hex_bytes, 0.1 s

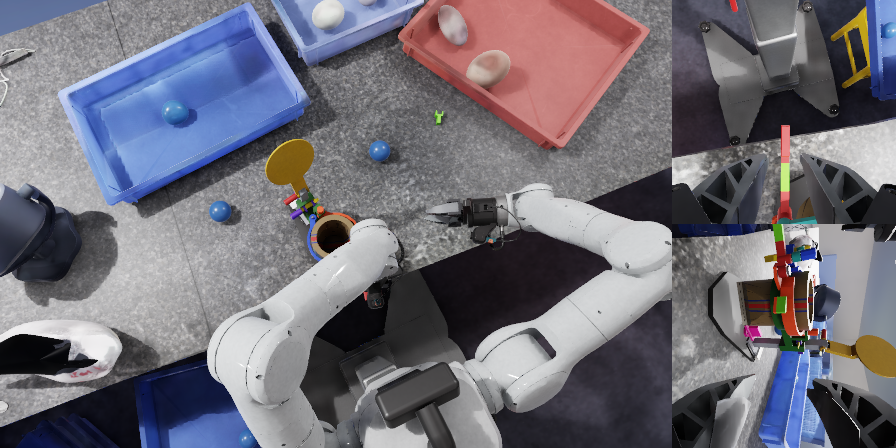R 240 1060 295, -96 26 0, -26 -96 7, 44. L 78 1059 107, 2 98 -19, -98 -1 -18, 24. Camera 1257, 0 97 24, 100 0 0

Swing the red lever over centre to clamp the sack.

80080080080080080072F7FE801828800800800B1E
